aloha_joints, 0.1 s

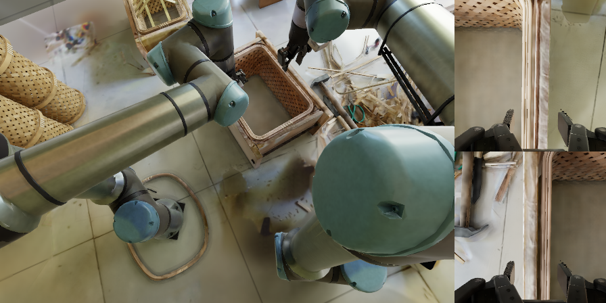R joints 97 -70 85 -106 -90 -31, 606 -104 194, 0 0 -100, -62 79 0, 55. L joints 50 -91 110 -110 -90 -78, 440 108 194, 0 0 -100, -62 78 0, 56. Camera 85 -1 759, 28 13 -95, 16 -98 -9
[0.869, -1.589, 1.923, -1.920, -1.576, -1.361, 0.64, 1.686, -1.224, 1.489, -1.852, -1.578, -0.544, 0.63]

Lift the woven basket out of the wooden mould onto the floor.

[0.870, -1.563, 1.979, -2.001, -1.577, -1.359, 0.64, 1.687, -1.200, 1.533, -1.915, -1.578, -0.542, 0.64]
